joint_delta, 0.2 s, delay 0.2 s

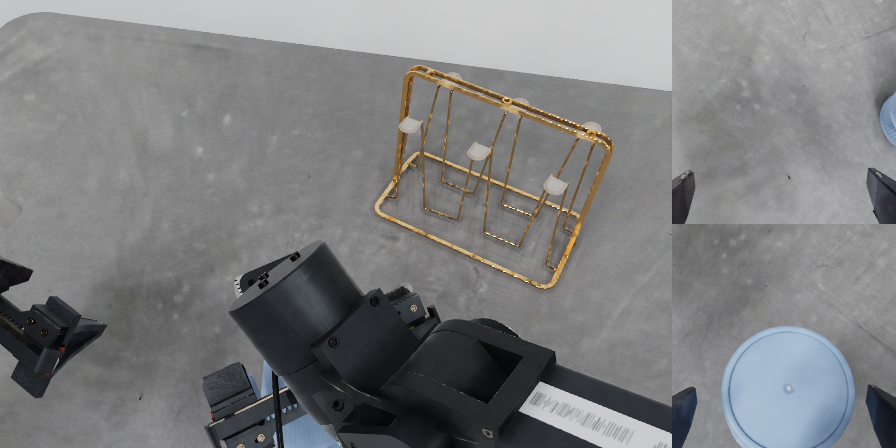R joints 62 80 60 -31 17 15, 224 -1 156, 51 38 -77, 64 -77 4, 83. L joints -27 46 48 -51 -3 -3, 216 197 185, 58 -26 -77, -40 -91 1, 84. Camera -27 -81 622, 64 14 -76, 22 -98 0

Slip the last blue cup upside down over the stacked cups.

R559410579316539553501 L500500500500500500501
